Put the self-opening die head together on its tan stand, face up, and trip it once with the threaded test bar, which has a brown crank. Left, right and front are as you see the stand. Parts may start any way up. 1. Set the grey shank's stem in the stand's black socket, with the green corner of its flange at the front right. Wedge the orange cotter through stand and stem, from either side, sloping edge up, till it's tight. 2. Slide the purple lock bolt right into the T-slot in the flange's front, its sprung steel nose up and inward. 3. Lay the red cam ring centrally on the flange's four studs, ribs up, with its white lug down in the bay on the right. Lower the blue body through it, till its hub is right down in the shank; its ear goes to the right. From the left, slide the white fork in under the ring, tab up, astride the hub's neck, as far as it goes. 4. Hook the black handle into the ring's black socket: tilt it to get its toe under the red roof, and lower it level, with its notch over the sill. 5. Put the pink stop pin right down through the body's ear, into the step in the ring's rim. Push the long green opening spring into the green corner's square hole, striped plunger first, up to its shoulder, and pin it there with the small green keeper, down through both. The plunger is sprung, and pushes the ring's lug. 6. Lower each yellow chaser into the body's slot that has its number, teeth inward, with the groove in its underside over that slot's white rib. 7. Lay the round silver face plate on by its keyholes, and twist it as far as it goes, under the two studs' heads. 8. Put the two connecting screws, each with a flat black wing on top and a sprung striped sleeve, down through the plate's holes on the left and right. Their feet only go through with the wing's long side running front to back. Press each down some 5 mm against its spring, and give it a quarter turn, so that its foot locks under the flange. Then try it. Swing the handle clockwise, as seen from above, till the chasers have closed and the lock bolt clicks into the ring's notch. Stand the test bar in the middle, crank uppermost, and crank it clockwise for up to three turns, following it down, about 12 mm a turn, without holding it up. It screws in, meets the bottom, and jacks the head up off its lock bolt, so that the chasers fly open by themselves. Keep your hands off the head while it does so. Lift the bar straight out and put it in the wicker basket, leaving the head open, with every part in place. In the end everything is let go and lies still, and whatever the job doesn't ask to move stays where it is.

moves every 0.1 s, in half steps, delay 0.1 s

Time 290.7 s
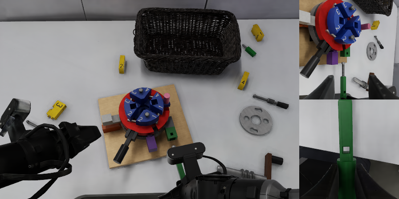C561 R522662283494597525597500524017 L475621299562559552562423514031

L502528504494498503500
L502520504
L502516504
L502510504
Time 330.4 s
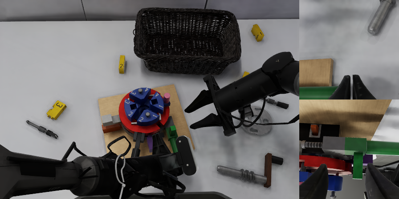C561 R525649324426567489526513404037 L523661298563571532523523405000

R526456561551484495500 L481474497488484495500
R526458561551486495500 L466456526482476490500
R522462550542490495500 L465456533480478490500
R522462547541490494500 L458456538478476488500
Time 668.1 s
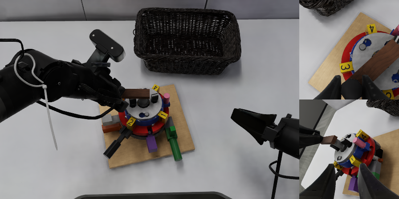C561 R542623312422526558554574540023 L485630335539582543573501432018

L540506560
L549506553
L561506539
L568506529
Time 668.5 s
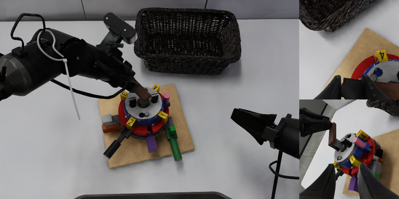C561 R542623312422526558554574540023 L492631343539582542573501431018

L573506512
L575506500
L570506485
L567508474
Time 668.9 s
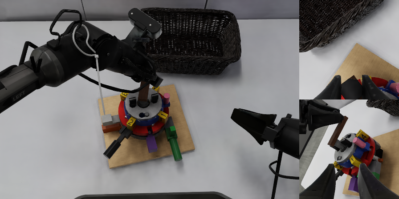C561 R542623312422526558554574540023 L504631344539582542573501431018

L559506459
L551506449
L539506441
L528506436
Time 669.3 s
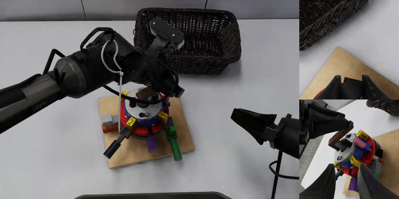C561 R542623312422526558554574540023 L512631337539582542573501431018

L512506430
L501506428500498497490
L484506431
L473506438
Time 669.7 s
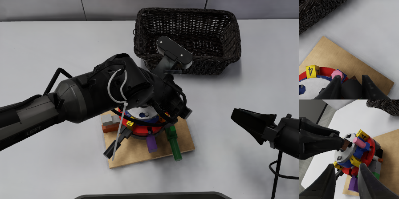C561 R542623312422526558554574540023 L512631324538582542573501432018

L460508445
L451508453
L442508466
L435508476
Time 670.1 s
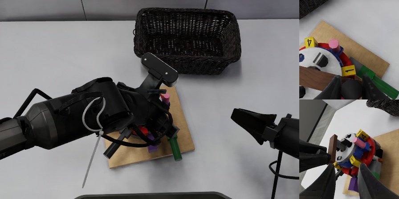C561 R542623312422526558554574540023 L505631317539582543574501432018

L455506487
L457506497
L455506502
L453506504
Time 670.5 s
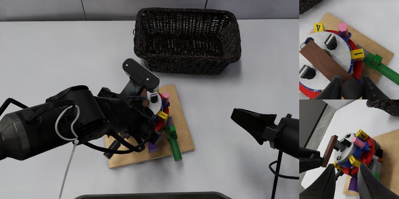C561 R542623312422526558554574540023 L499631316540581543573499432018

L457506509
L462506512
L468506512
L470506513
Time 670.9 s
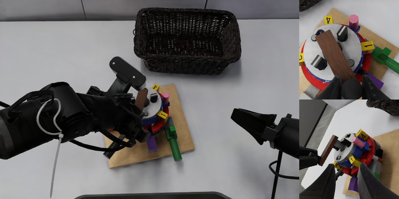C561 R542623312422526558554574540023 L494631317541581542573498432018

L474506511
L474506514
L471506517
L468504520
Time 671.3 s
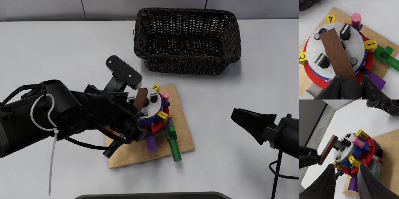C561 R542623312422526558554574540023 L493631317542581541572498431018

L468506520
L471504520500498506490
L475504518500498506490
L484504512
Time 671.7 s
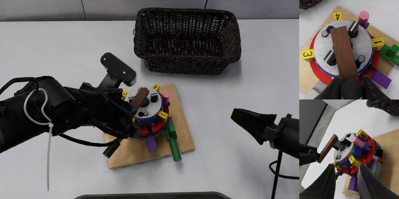C561 R542623312422526558554574540023 L490631319541582541573498432018

L489504509
L489504509
L489504509
L489504509
L490504508
L490504508
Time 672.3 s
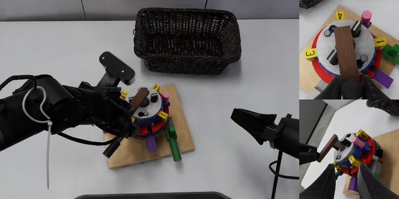C561 R542623312422526558554574540023 L490631319541582541573498432018

L492504506
L493504507
L493504507
L495504506
L495504506
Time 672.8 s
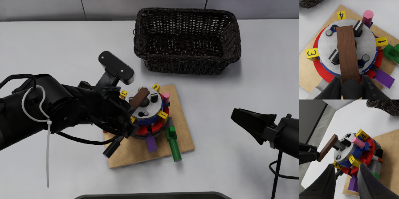C561 R542623312422526558554574540023 L490631319540582541573498432018

L495504506
L495504506
L496504504
L496504504
L496504504
L496504504
L497504503
L497504503
L497504503
L497504503
L497504503
L497504503
L497504503
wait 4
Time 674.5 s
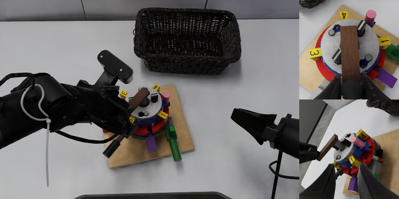C561 R542623312422526558554574540023 L489631320540582541573499432018

L495502509
L488502516
L484502523
L484502529
L491502527
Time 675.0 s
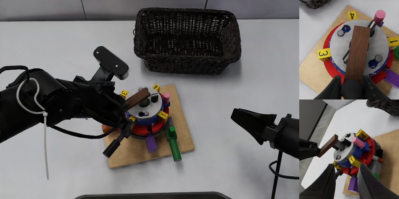C561 R542623312422526558554574540023 L486631324539582542573500432018

L496502526
L498502523
L501502517
L503502511
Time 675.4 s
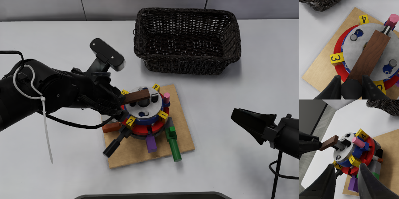C561 R542623312422526558554574540023 L484631327539582542573500431018

L505502512
L505502515
L505502518
L505502512
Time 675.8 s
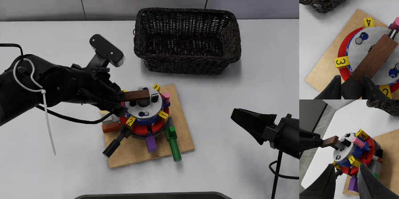C561 R542623312422526558554574540023 L484631330539582542572500431018

L506502505
L506502503
L506502503
L506502503
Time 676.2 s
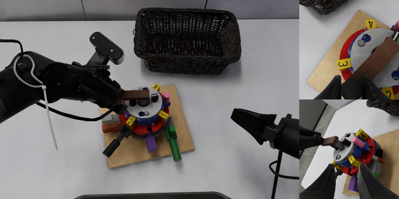C561 R542623312422526558554574540023 L484631330539582541572500431018

L507502501
L507502501
L507502501
L507502495
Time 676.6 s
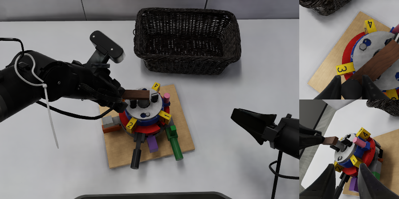C561 R542623312422526558554574540023 L484631332539582542572501431018

L507502493
L507502493
L507502493
L507502493
L505502494
L504502496
L501502496
L501502496
L505500480
L507500463
L510500453
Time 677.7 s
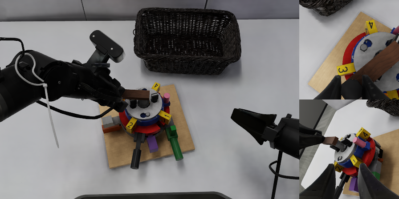C561 R542623312422526558554574540023 L484631330539582542573501431018

L514500451
L512500465
L513500471
L514500475
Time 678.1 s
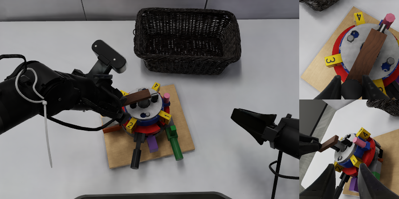C561 R542623312422526558554574540023 L486631325538582542572501431018

L514500475
L513500477
L514500478
L516500479
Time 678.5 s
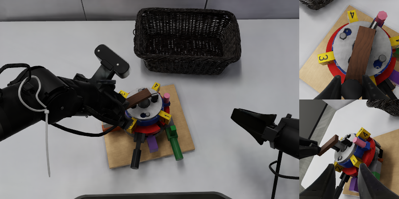C561 R542623312422526558554574540023 L487631322538582542572501431018

L515500481
L511500485
L507500490
L504500493
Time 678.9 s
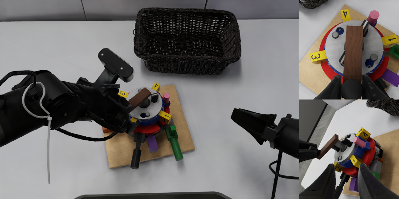C561 R542623312422526558554574540023 L489631321539582542573501431018

L503500494
L503500494
L501500496
L501500496
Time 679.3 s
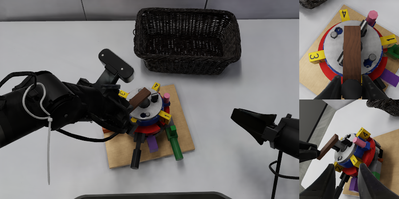C561 R542623312422526558554574540023 L489631320539582542573500431018

L501500496
L501502496
hold
hold
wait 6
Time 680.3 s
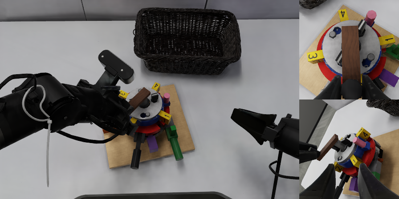C561 R542623312422526558554574540023 L489631320539582542573500432019

L500500500500500500519
L500500500500500500519
L500500500501500501516
L500494503
L502492504
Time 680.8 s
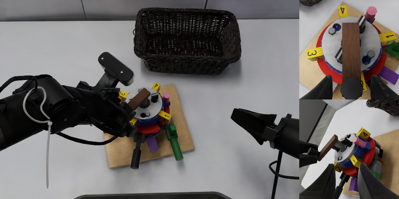C561 R542623312422526558554574540023 L489632319538583541573500432035

L502492504
L503492503
L504502501
L506508503501498499500
L506512503
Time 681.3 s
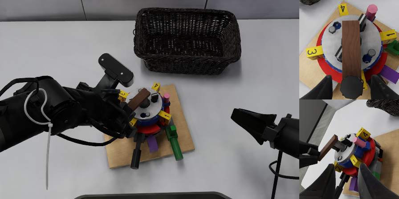C561 R542623312422526558554574540023 L488634319538583541573501432035

L506506505
L507506504
L507506504
L506504503
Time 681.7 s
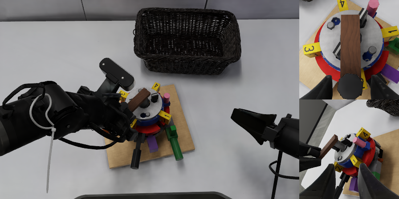C561 R542623312422526558554574540023 L488636319537583541574501432035

L506504503
L507506504503498500500
L506502505
L506498505
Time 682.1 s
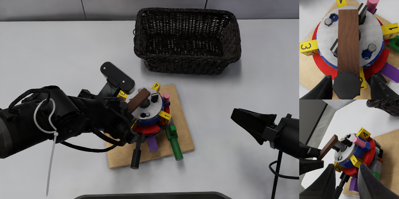C561 R542623312422526558554574540023 L489638318537583542574501433035

L505494507
L506492505
L506494505
L506494505
L506492505
L506492505
L506492505
L504492504
L503492506
L504492504
L504492504
L500496506498500496464
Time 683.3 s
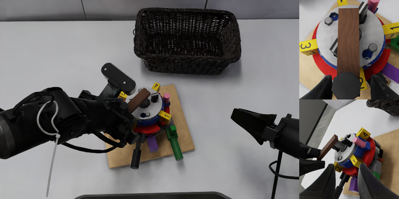C561 R542623312422526558554574540023 L489638318536583542574502433035

L496498504497500494464
L499498504497500494478
L500498503498498496480
L501498501500498497480
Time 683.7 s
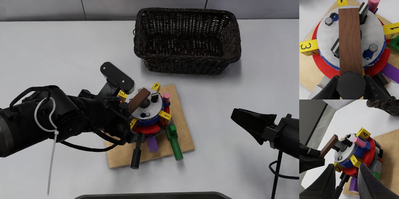C561 R542623312422526558554574540023 L488638319538583541574500432020

L500498500500500497480
L501494501500498500490
L501492501500500503490
L501490501
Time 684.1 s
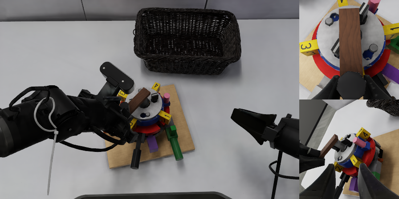C561 R542623312422526558554574540023 L488638319537583541574500433020

L503488500499500504490
L503482500
L503476500
L501472499
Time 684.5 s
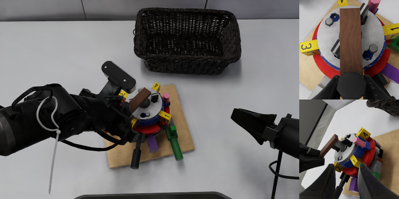C561 R542623312422526558554574540023 L489638319536584541574501433020

L501468499
L503466497
L503464497
L504462498
